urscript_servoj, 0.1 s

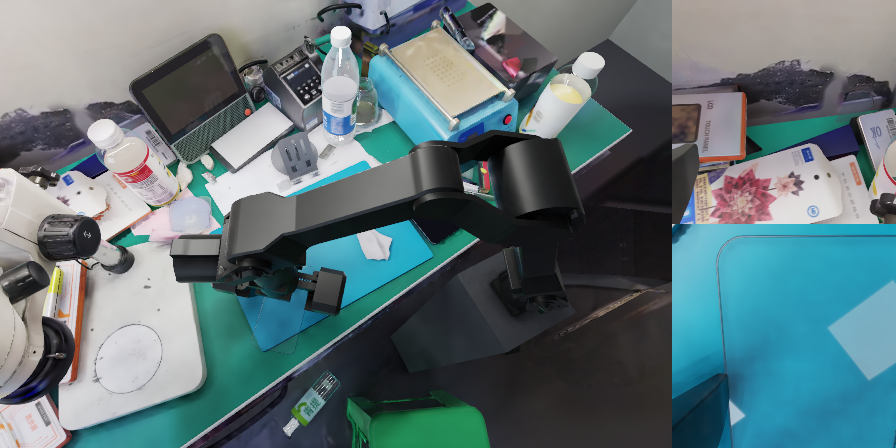R joints 65 117 84 -56 0 103, 162 34 16, 0 0 -100, -62 -79 0, 66. L joints -1 69 77 -43 -1 0, 356 305 315, 83 0 -56, -1 -100 -2, 86. Camera 1 24 595, 37 -19 -91, -44 -90 0
servoj([1.1277, 2.0490, 1.4620, -0.9795, -0.0019, 1.7919]) # right
rq_move(59) # right
servoj([-0.0185, 1.2021, 1.3515, -0.7481, -0.0167, 0.0036]) # left
rq_move(0) # left

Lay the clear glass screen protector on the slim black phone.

servoj([1.1277, 2.0395, 1.4782, -1.0035, -0.0019, 1.7924]) # right
rq_move(74) # right
